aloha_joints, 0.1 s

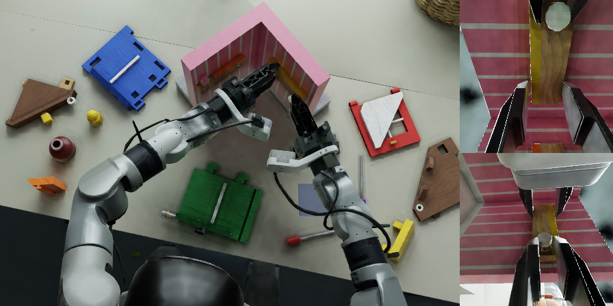R joints -30 -44 34 8 -39 -9 -8, 396 -82 131, 82 57 -1, 2 -2 100, 13. L joints -62 27 -64 34 27 -2 13, 442 -38 133, 75 -66 -2, -2 1 -100, 30. Camera 77 -32 936, 25 5 -97, 20 -98 0
[-1.088, 0.471, -1.113, 0.594, 0.468, -0.040, 0.236, 0.36, -0.531, -0.767, 0.596, 0.138, -0.687, -0.164, -0.136, 0.15]

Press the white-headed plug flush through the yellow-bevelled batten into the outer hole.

[-1.088, 0.471, -1.113, 0.594, 0.468, -0.039, 0.235, 0.00, -0.529, -0.762, 0.597, 0.133, -0.690, -0.156, -0.130, 0.00]
